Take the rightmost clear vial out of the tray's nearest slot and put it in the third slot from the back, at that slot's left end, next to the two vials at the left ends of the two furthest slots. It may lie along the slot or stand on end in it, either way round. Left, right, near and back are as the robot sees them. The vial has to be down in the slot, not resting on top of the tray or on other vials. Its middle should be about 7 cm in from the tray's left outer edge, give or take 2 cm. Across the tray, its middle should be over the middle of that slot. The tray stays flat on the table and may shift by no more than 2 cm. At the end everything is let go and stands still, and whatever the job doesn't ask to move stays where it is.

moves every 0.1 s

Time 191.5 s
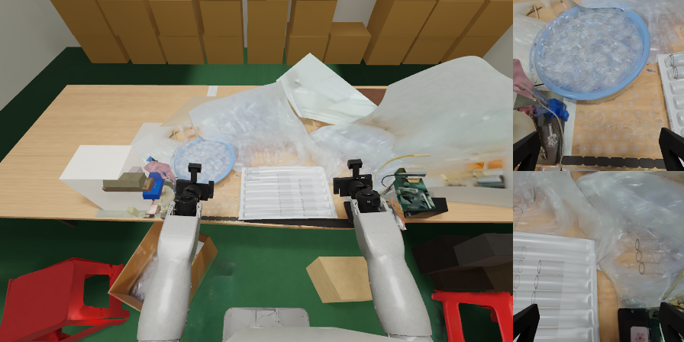C556 R591679364511559580598482499089e582650212 L442682360491563577599514500089e453650209 E500555

B519509501
B519508501
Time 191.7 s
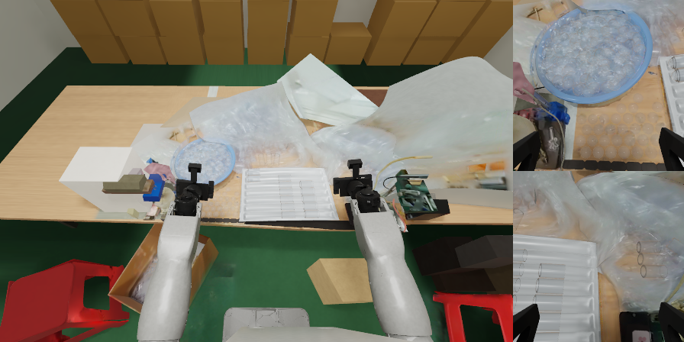C556 R591679364511559580598482499089e582650212 L442682360491563577599514500089e453650209 E500555

B519508501
B519508501
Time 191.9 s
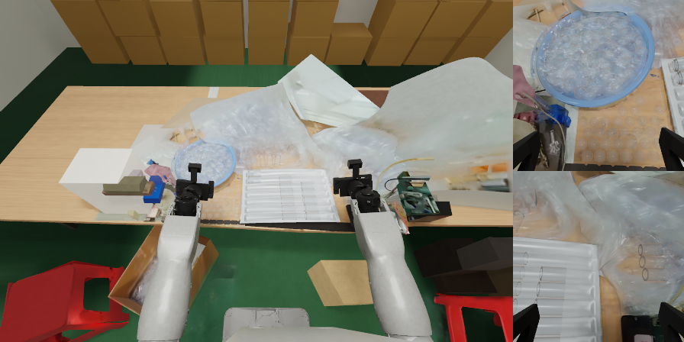C556 R591679364511559580598482499089e582650212 L442682360491563577599514500089e453650209 E500555

B519508501
B519509501
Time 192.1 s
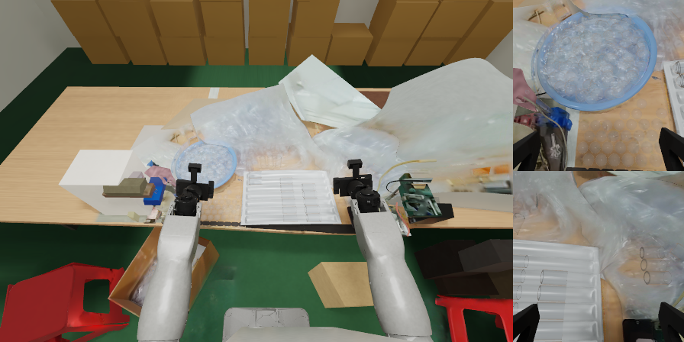C556 R591679364511559580598482499089e582650212 L442682360491563577599514500089e453650209 E500555

B519509501
B519509501
